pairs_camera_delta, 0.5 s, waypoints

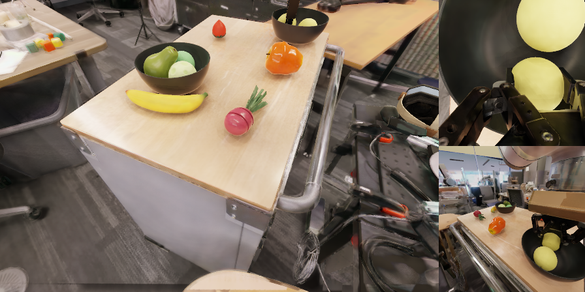R 219 -389 684, 1 66 75, -25 73 -64, 50. Camera 294, -1 -66 -75

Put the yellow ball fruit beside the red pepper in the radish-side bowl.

position x=+1 y=+1 z=+0 rotation rx=-0.1 ry=+0.0 rz=+0.0 grip=+22
